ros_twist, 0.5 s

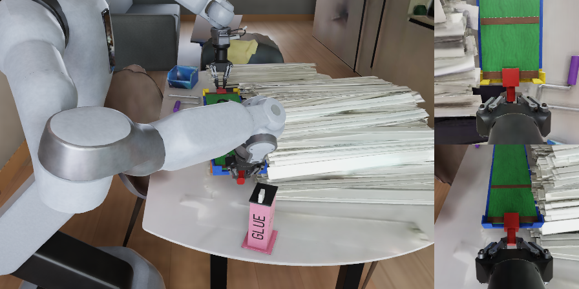R 422 -112 54, 0 58 -82, 100 1 0, 20. L 419 512 56, 0 -1 -100, -100 -2 0, 20. Camera 300 -928 604, 7 87 -48, 100 -7 1

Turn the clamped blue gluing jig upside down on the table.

right_twist: {linear: {x: -0.029, y: -0.003, z: 0.023}, angular: {x: 0.00, y: 0.00, z: 0.01}}
right_gripper: {position: 0.005}
left_twist: {linear: {x: -0.029, y: -0.013, z: 0.022}, angular: {x: 0.00, y: 0.00, z: 0.00}}
left_gripper: {position: 0.006}
